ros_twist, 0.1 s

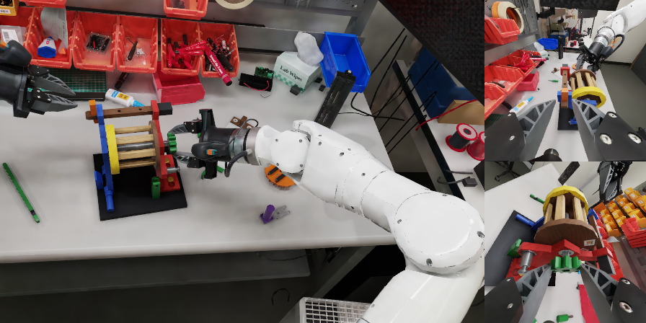R 561 6 137, 31 81 -50, 65 19 73, 41. L 565 220 225, 23 -83 -50, -96 -28 3, 26. Camera -15 -8 858, 60 -15 -79, 0 -98 18

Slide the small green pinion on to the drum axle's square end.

right_twist: {linear: {x: -0.003, y: 0.011, z: 0.000}, angular: {x: 0.00, y: 0.00, z: 0.00}}
right_gripper: {position: 0.000}
left_twist: {linear: {x: 0.000, y: 0.000, z: 0.000}, angular: {x: 0.00, y: 0.00, z: 0.00}}
left_gripper: {position: 0.025}
